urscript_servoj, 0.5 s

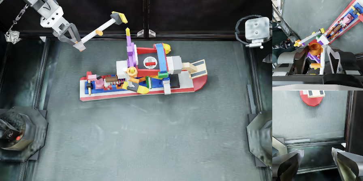R joints -58 -28 17 0 89 -57, 207 -333 286, 19 9 -98, 98 -1 19, 48. L joints 58 -8 3 -39 90 11, 203 186 309, -28 -57 -77, 61 51 -60, 39. Camera -127 -7 849, 35 5 -94, 3 -100 -4
servoj([-1.0073, -0.4945, 0.2905, 0.0001, 1.5531, -0.9874]) # right
rq_move(55) # right
servoj([1.0203, -0.1412, 0.0504, -0.6827, 1.5663, 0.1869]) # left
rq_move(90) # left

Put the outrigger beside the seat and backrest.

servoj([1.0496, -0.0404, -0.0377, -0.7783, 1.6334, -0.1653]) # left
rq_move(254) # left
